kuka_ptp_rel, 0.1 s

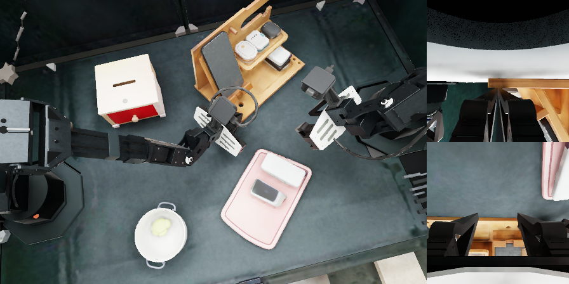R joints 18 -22 55 -36 53 96, 13 -218 85, 39 32 -86, -58 81 4, 54. L joints -1 30 22 -55 -38 33, 90 -80 23, 48 -77 -42, 85 53 -1, 0. Camera -181 22 665, 32 -3 -95, -22 -97 -5

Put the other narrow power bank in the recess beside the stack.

R: PTP_REL {A1 3.70, A2 1.51, A3 -1.05, A4 -1.37, A5 1.45, A6 3.22}
R: GRIP(55.2)
L: PTP_REL {A1 0.00, A2 0.09, A3 -0.01, A4 0.09, A5 -0.04, A6 -0.11}
